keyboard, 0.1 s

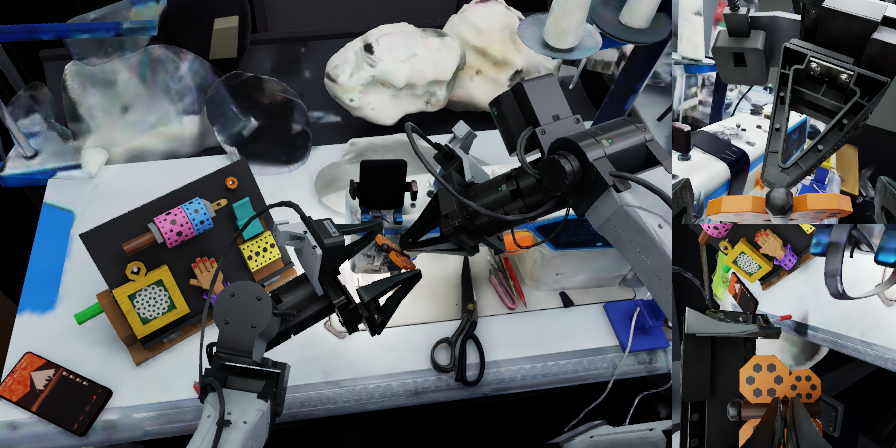R 88 528 353, -76 65 3, 65 75 13, 5. L 62 533 340, 87 -17 47, 43 -23 -88, 87. Camera 820, 0 81 58, 100 0 0

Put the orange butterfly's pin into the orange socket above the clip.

R> x5
